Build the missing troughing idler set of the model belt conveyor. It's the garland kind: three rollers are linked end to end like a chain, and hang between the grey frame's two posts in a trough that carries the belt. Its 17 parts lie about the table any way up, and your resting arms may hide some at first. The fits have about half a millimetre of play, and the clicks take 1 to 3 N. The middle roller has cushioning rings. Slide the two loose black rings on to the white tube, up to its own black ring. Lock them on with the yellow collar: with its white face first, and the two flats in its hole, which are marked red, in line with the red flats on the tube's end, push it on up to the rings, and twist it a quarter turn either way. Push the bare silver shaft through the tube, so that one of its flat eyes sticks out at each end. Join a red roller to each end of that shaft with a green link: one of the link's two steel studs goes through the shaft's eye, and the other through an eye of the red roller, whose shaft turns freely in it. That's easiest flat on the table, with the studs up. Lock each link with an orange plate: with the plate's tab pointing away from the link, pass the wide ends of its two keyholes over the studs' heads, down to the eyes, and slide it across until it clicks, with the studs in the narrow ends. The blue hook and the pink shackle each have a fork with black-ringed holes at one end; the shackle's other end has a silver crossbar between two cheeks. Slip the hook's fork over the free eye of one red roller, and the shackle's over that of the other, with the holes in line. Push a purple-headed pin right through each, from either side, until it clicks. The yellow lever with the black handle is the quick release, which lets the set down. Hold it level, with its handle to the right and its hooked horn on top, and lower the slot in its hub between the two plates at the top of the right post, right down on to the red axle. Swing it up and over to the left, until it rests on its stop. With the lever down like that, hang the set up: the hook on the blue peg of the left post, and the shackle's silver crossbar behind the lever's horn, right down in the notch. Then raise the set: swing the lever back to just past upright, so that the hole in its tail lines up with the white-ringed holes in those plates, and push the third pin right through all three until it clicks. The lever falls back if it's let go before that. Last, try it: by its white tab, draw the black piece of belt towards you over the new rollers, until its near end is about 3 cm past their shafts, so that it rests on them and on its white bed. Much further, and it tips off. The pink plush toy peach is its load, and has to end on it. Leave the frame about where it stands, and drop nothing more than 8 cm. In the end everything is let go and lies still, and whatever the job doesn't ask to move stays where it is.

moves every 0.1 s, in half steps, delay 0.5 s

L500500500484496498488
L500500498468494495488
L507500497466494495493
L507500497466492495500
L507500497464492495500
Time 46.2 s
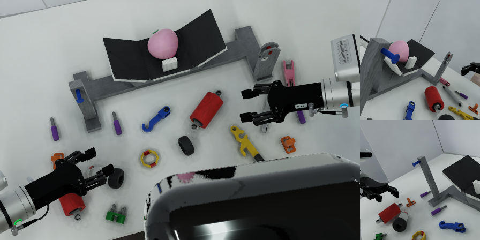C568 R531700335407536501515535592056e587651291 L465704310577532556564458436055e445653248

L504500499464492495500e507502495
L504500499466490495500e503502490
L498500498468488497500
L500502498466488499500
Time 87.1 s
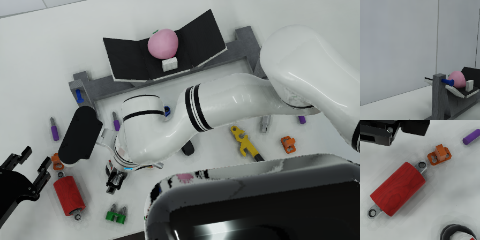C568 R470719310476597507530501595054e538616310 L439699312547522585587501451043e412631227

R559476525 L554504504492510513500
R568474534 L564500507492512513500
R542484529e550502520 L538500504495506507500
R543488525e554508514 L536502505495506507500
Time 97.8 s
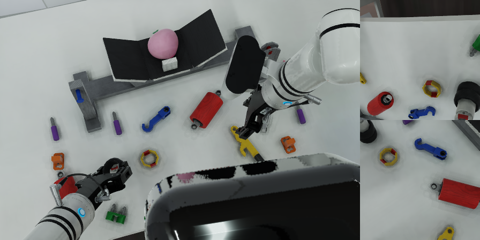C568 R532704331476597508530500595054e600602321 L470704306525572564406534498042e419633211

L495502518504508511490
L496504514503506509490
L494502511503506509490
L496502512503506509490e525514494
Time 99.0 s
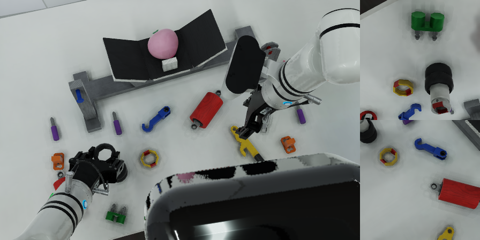C568 R532704331476597508530500595054e600602321 L465706314518571568403502523042e429641209

L505506493
L512512488
L512514488
L509510493e543512480
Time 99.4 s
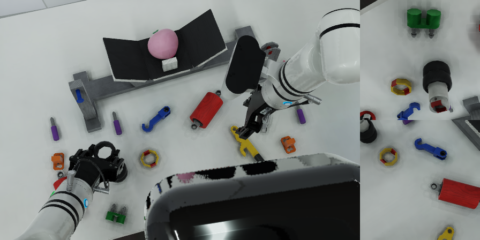C568 R532704331476597508530500595054e600602321 L465706315517570569403500523042e432642208

L507510495e547512481
L509510493
L505508495
L503508496
L502508498e536508491
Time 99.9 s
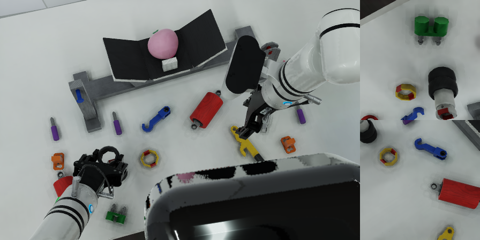C568 R532704331476597508530500595054e600602321 L467708313517570569403498525042e435643206

L502510500e542510492
L502506500
hold
hold
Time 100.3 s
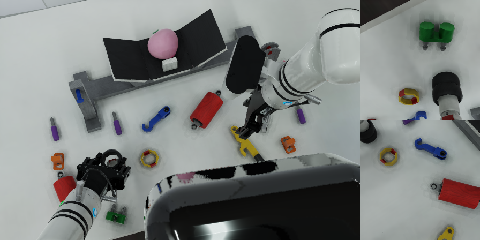C568 R532704331476597508530500595054e600602321 L468710312517570569403501523042e441644204

hold
hold
L502502500
L502506500
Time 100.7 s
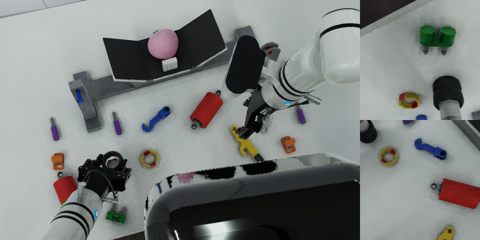C568 R532704331476597508530500595054e600602321 L468711312517571569403500523042e445645203

L500510500e527506498
L500510500e531506497
L502510498
L500512498
L500508500
L502508500
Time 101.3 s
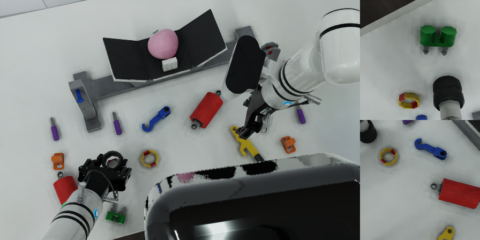C568 R532704331476597508530500595054e600602321 L468712312517570569403499524042e446645203

L502510500e516504500
L502510500e518504501
L502510500
L500512500
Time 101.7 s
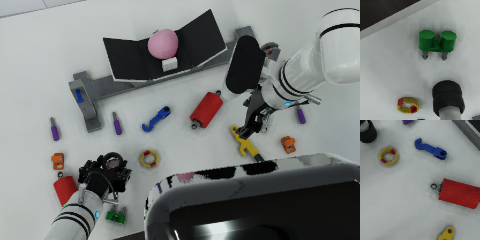C568 R532704331476597508530500595054e600602321 L468714312517571569403500523042e450646202

L500512498
L502510500
L502510500
L502508500
